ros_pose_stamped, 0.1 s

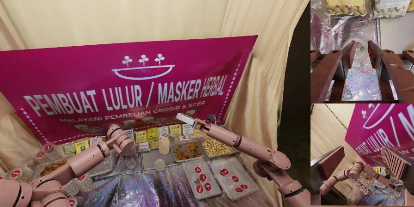R 450 -87 454, 46 88 13, 71 -28 -65, 68. L 511 132 54, 22 -10 -97, 4 -99 11, 24. Base. Camera 57 1 833, 77 0 -63, 1 -100 0
right_pose: {position: {x: 0.4495, y: -0.0868, z: 0.4540}, orientation: {x: -0.649, y: -0.125, z: -0.467, w: 0.588}}
right_gripper: {position: 0.0681}
left_pose: {position: {x: 0.5112, y: 0.1319, z: 0.0536}, orientation: {x: 0.992, y: 0.024, z: 0.110, w: 0.055}}
left_gripper: {position: 0.0238}
base: {forward: 0.0000, left: 0.0000, turn_left: 0.000}

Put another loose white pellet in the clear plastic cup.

right_pose: {position: {x: 0.4498, y: -0.0870, z: 0.4538}, orientation: {x: -0.649, y: -0.125, z: -0.467, w: 0.588}}
right_gripper: {position: 0.0688}
left_pose: {position: {x: 0.5113, y: 0.1321, z: 0.0536}, orientation: {x: 0.992, y: 0.024, z: 0.110, w: 0.055}}
left_gripper: {position: 0.0299}
